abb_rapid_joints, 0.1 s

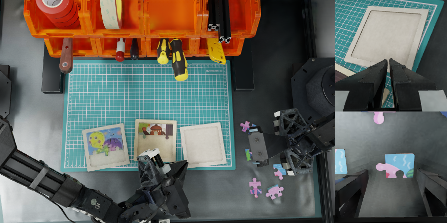R joints 42 -11 60 1 41 34, -129 -329 19, 1 -2 -100, 99 14 1, 51. L joints -36 40 -6 71 58 -95, -178 -69 53, 49 -69 -53, -87 -41 -28, 0. Camera -186 -10 790, 19 -3 -98, -2 -100 3
T_ROB_R: MoveAbsJ [42.3,-10.9,60.5,0.5,41.0,33.9], vmax, fine, tool0;
T_ROB_R: g_MoveTo 51.0;
T_ROB_L: MoveAbsJ [-35.6,40.4,-5.8,71.5,58.4,-95.0], vmax, fine, tool0;
T_ROB_L: g_MoveTo 0.0;

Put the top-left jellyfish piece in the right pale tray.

T_ROB_R: MoveAbsJ [41.4,-10.3,60.1,0.5,40.2,33.2], vmax, fine, tool0;
T_ROB_R: g_MoveTo 51.8;
